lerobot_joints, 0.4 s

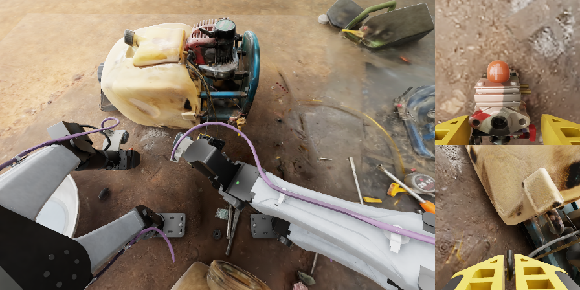R joints 58 77 35 7 26 -31, 256 60 132, 77 39 -51, 64 -42 64, 4. L joints 38 78 40 -38 12 35, 217 335 43, 31 -3 -95, 2 -100 4, 51. Camera 57 2 557, 39 0 -92, 1 -100 0
{"right_j1.pos": 57.9, "right_j2.pos": 76.9, "right_j3.pos": 34.8, "right_j4.pos": 7.4, "right_j5.pos": 26.2, "right_j6.pos": -30.9, "right_grip.pos": 4, "left_j1.pos": 37.7, "left_j2.pos": 78.4, "left_j3.pos": 39.6, "left_j4.pos": -38.0, "left_j5.pos": 12.1, "left_j6.pos": 34.7, "left_grip.pos": 55}

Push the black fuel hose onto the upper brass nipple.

{"right_j1.pos": 49.1, "right_j2.pos": 72.9, "right_j3.pos": 39.1, "right_j4.pos": -3.7, "right_j5.pos": 6.2, "right_j6.pos": -19.5, "right_grip.pos": 0, "left_j1.pos": 36.7, "left_j2.pos": 65.2, "left_j3.pos": 40.7, "left_j4.pos": -44.4, "left_j5.pos": 25.2, "left_j6.pos": 41.9, "left_grip.pos": 44}
